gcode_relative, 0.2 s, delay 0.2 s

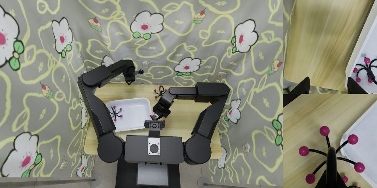R 224 -37 220, -32 23 -92, 59 81 0, 7. L 512 179 201, -8 14 -99, -94 -35 3, 44. Camera -122 45 1209, 46 3 -89, 4 -100 -1

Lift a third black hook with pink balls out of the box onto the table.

T1 G91 G1 X-1.3 Y-14.0 Z-24.7 A0.0 B-0.1 C2.7 S0.0
T2 G91 G1 X0.0 Y0.0 Z0.0 A0.0 B0.0 C0.0 S44.8
